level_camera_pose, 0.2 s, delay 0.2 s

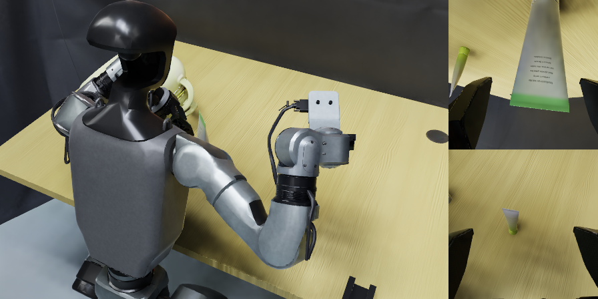R 165 543 650, 7 59 81, 100 1 -9, 82. L -90 675 875, 60 79 11, -30 9 95, 71. Camera 818, 0 65 76, 100 0 0
R541636412507559581600501491082 L477669469560579511470509595071

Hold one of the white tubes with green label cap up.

L477669469557581515472502596071
